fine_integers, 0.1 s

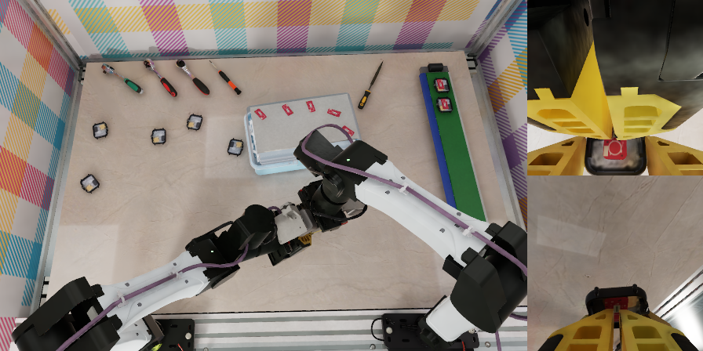R 220 -51 119, -20 27 -94, -92 -37 9, 3. L 210 -33 111, 32 -78 -54, -92 -39 1, 37. Camera 28 38 902, 36 1 -93, -2 -100 -2
21971,-5115,11935,-24665,16951,4825,329,21041,-3264,11105,19756,-13045,10680,3661

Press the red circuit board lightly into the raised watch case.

21325,-5903,13008,-24895,17169,5410,256,21121,-3343,11560,19631,-12930,10892,0
